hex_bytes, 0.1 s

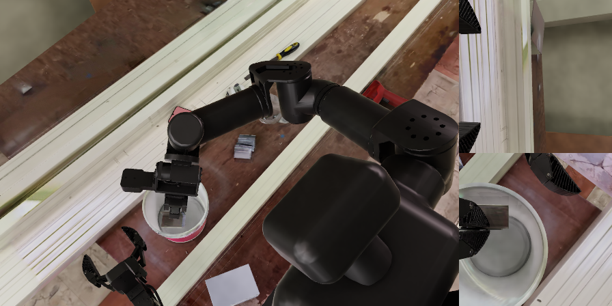R -149 983 294, -16 98 -6, 4 7 100, 3. L -336 992 221, -63 24 73, 76 0 65, 105. Camera 1140, 0 90 43, 100 0 0

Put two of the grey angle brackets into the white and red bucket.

7F380984E800800800FFF800800800800800800000
